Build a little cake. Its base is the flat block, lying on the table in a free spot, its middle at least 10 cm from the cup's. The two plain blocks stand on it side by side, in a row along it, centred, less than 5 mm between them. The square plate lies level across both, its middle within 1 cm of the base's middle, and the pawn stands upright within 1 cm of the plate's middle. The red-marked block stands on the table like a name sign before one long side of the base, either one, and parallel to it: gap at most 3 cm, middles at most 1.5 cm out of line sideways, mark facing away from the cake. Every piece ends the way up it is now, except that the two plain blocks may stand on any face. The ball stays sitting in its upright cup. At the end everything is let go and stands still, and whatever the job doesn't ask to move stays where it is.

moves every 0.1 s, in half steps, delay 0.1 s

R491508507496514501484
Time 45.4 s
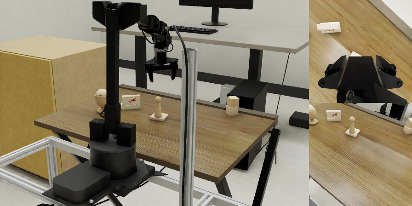C520 R504582533501594535401506487053

R482510513492532501484
R475512518490532498492
R472508522492530499500
R474506522494532499500
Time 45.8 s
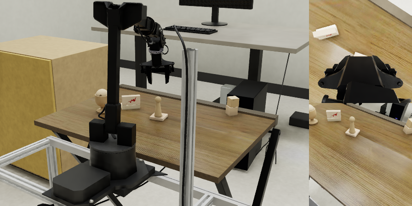C520 R501585535506596528400504509038

R476506520494532499500
R474508520494532501500
R476508520496534501500
R478508521496534501500
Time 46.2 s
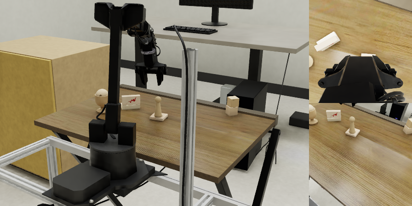C520 R497587538511597520406504534038

R477508518495532503500
R478506521495532503500
R481506519495534503500
R476508520497534504500
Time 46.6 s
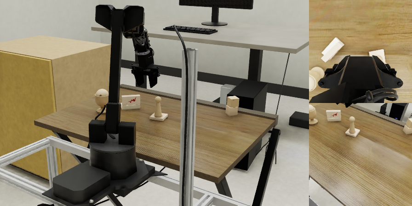C520 R493590541511599512418502557038

R474510520495534505500
R474510520495534505500
R474510520497534506500
R474510520499536508500
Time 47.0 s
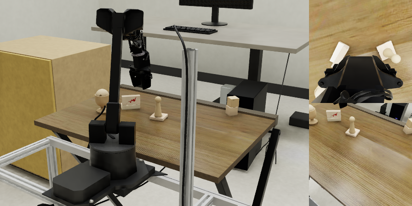C520 R489592544510599505435503576038

R472510520499536508500
R475510518499536508500
R476508520499536508500
R479508519499534506500
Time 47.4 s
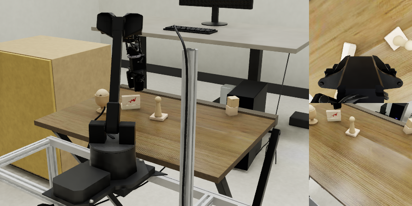C520 R484595548505600500458502591038

R479508517501528506500
R482504511501520504500
R486504510502514502500
R488502510502512502500
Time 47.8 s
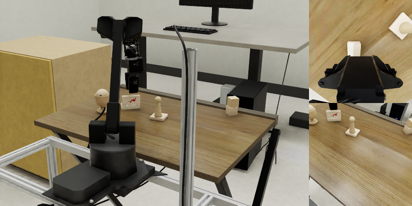C520 R481597550501600499475502597038

R486504510502512502500
R491500507502510502500
R493502505
R495504505504502501500
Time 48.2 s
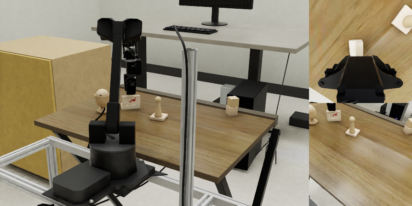C520 R479599551500600498481502598038

R497502506
R498498502
R498496502
R498496502
R497494504
R497494504
R498496502
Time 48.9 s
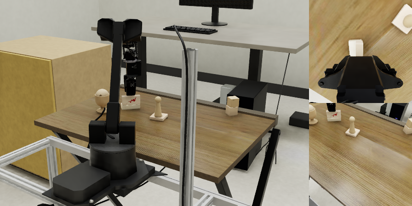C520 R479600551499600498481502598038

R498496502
hold
hold
R504510501502500498500
R506516501
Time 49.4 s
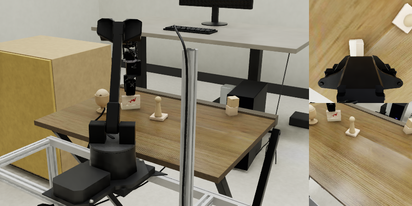C520 R479600552499600499482501598038

R509516497500502498500
R508516499
R512516500
R512516500499502496500
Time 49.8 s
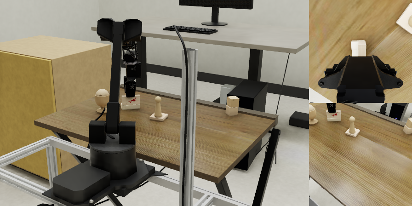C520 R479601553499600502482498598038

R512520498
R511514498
R511508496
R509506495
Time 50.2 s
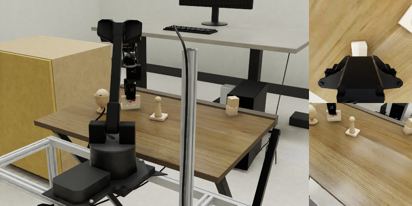C520 R479603553500600502483498598038

R509504497
R508502499
R509502497
R507502497
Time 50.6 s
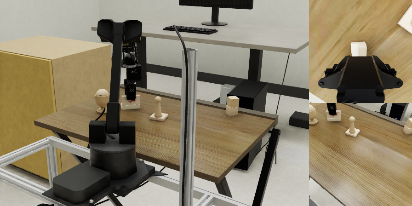C520 R479604553500600501482499598038

R507504497
R506502499
R504502499
hold
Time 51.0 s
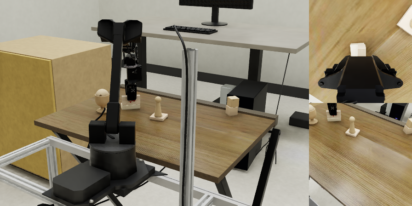C520 R480604553501600501483499598038

hold
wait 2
R500500500502500500469
R500500500502500500469
R500498500500500500482
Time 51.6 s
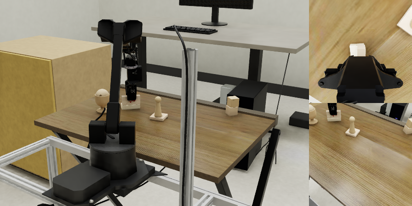C520 R480605552501600501483499598021

R500498502500500500492
R500498502500500500492
R500498502502500500492
R498472500
R498442500502498502490
R498458500
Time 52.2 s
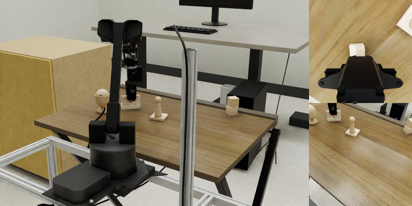C520 R480603552501600500483500598016

R499474506
R498494502
R498496500
hold
R498496502
R498496502
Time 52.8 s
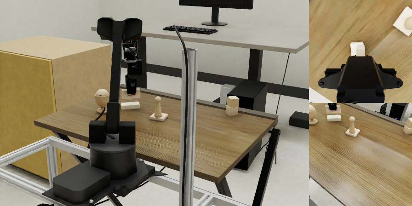C520 R480599552501600501482499598016

hold
hold
hold
R529504497
R560506494502496500490
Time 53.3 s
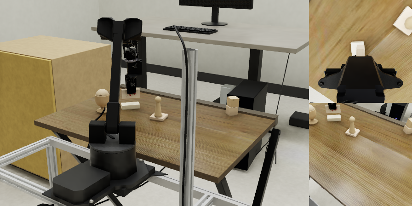C520 R480599552500600502481499598016

R577508490
R581510489500502498490
R577514488498498498490
R571516489
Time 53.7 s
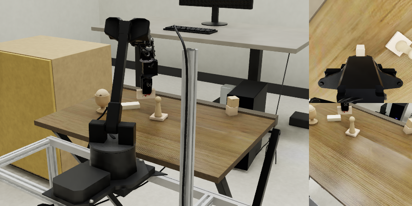C520 R494599551500600502478498598016

R566518491500500500490
R556520491
R543518495
R533514497500500500490
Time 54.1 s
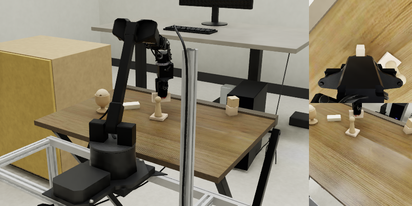C520 R506601548500600501477499597016

R518510499
R514512500
R514514502
R512514500
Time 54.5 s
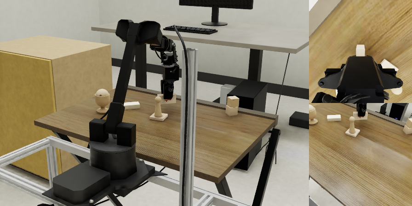C520 R510603548500600501477499597016

R508516499
R504518501
R500522498
R500524498498500500490
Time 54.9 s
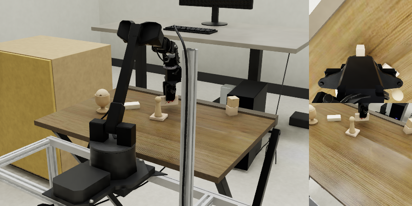C520 R511604548501600503477497597016

R499520496
R499516496
R500510498
R500508498
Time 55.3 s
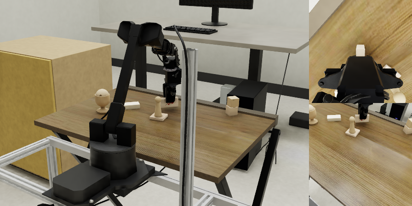C520 R511606548501600503477498597016

R500510498
R500508498
R500506498
R502504498
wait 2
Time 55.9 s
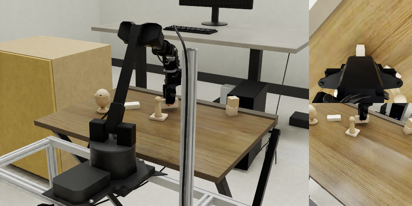C520 R511607548501600502477498597016

hold
hold
R500500500498500500526
R500500500498500500526
R500500500500498500518
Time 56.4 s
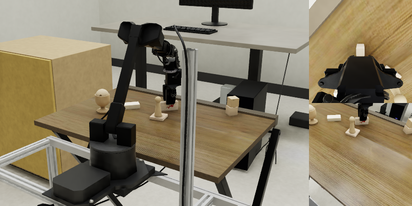C520 R511607548500600502477498597031

hold
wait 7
R496484501
R489466504
R487472504
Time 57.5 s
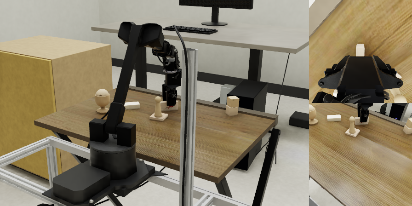C520 R511607548500600501476499597040

R485478508
R464482506
R446484507500500498500
R427486512
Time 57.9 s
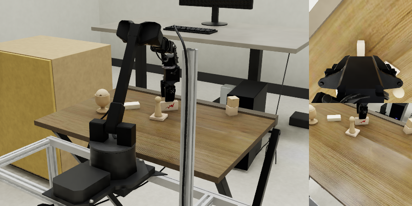C520 R509603549501600502478498597040

R416490514
R427494512
R427498512
R429502511
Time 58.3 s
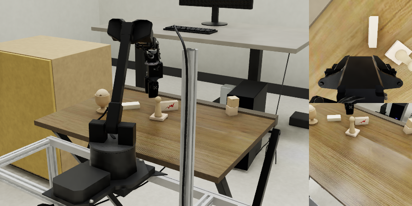C520 R495601552501600503477498597040

R433502511
R456502507
R464504506
R464508506500502500500
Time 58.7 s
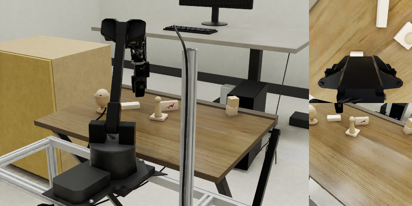C520 R486601553501600503476498597040

R464508508
R466504509
R475508506
R482512501
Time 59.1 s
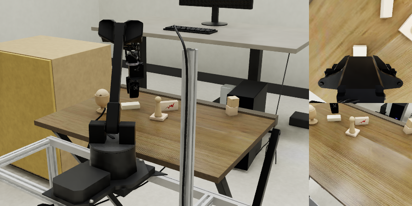C520 R481602554501600502477498597040

R486510500
R490512498
R492516501
R492520499
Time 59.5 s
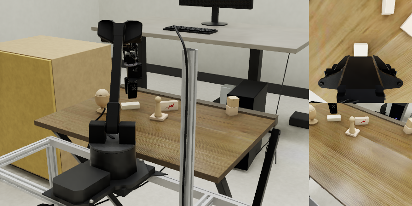C520 R480603554501600502477498597040

R492516499
R492508499
R492506499
R492506499
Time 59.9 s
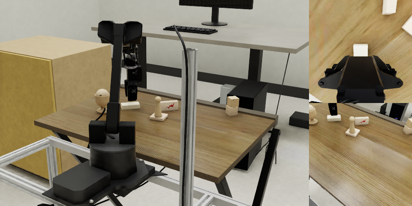C520 R480605554501600502477498597040

R492504499
R494502499
hold
hold
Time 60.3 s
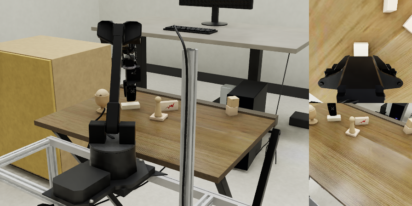C520 R479605554501600502477498597040

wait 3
R500510500
R502518500500500502500
R502522498
R502518498
R504516499
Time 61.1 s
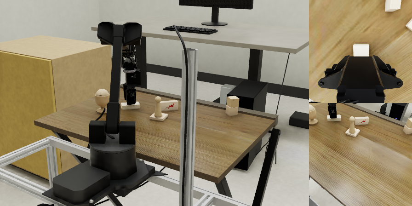C520 R479608554501600502477498597040

R504514501500502502500
R504516501
R504512499
R504506499
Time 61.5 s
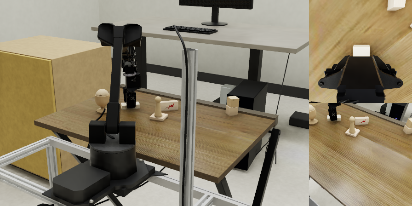C520 R479611554501600502477498597040

R504502499
R504500501
R504498501
R504500501
hold
R502500500500502502479
R502498500500502502479
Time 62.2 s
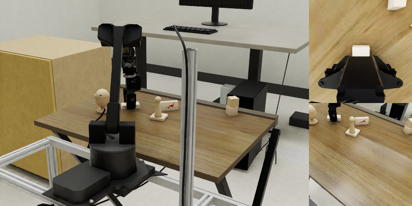C520 R479612554501600502477499597036

R504498501502502500488
R504500501500500500491
R502500500500500500491
R502498500500502500491
R496468499500498500490
R492436501502494500490
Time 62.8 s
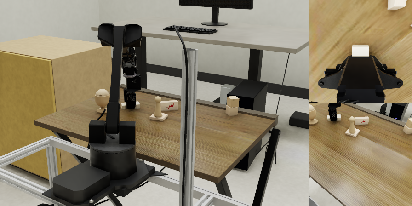C520 R479612554501600501477499597030

R492454499
R495472507
R493490503
R491494503
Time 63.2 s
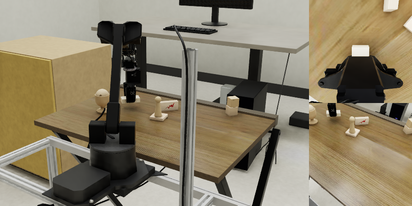C520 R479607554500600502477498597030

R494494501
R494494501
R496496501
R498496502
R498496502
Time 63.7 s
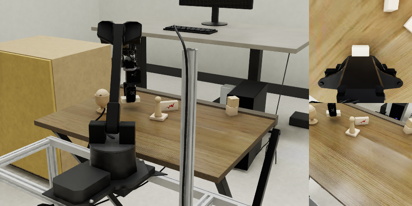C520 R479606554500600502476498597030

hold
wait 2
R528498505
R557496510498502500490
R573498512498506500490
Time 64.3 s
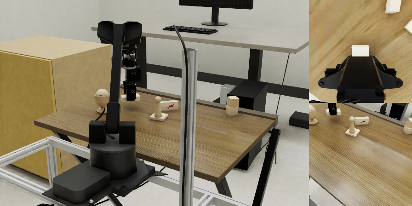C520 R480604555500600503473497596030

R587500511498506500490
R587500511498506500490
R569500510498506500490
R563508509
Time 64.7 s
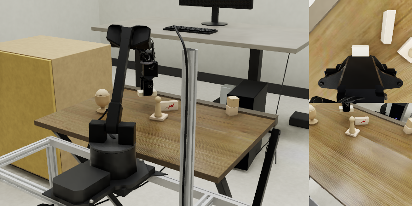C520 R494602558501600503475497597030

R563512509
R546514504
R538518500
R532520501
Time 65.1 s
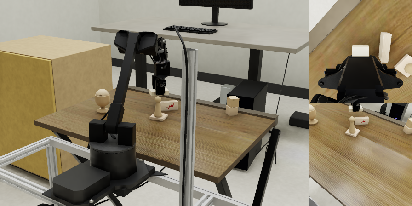C520 R503602560501600503475498597030

R528524505
R526526502500504498490
R518530499
R511530496
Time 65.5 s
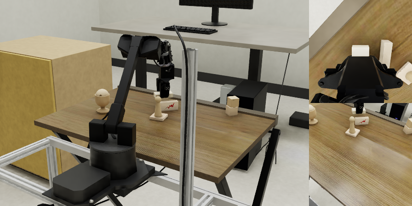C520 R506605561501600503476498597030

R509528495
R509528493
R509528493
R509526493
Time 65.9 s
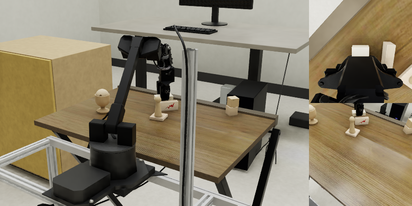C520 R507608561501600504475497597030

R509526493496502501490
R509524493
R509518495
R509512495
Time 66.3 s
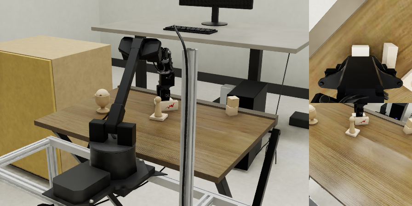C520 R507611560501600502475498597030

R511508496
R509510493
R509510493
R509508497
R507506497
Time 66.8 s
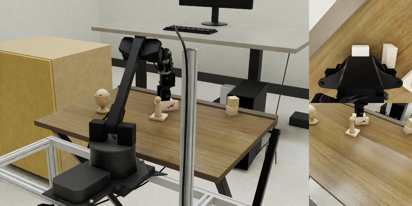C520 R507611560500600502476499597030

R502506498
hold
hold
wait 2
R500500500500500500514
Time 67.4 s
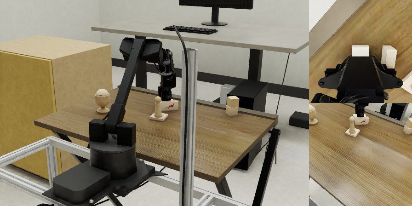C520 R508612560500600501476499597030

R500500500500500500508
hold
hold
hold
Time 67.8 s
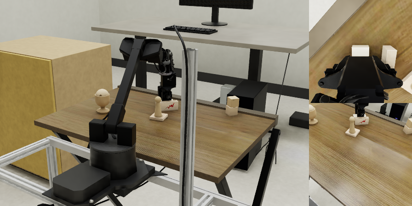C520 R508612560500600501476499597038

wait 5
R502468498500500500504
R505438497
R515442492500500498500
R525446494505502495500
R541462485504502490500
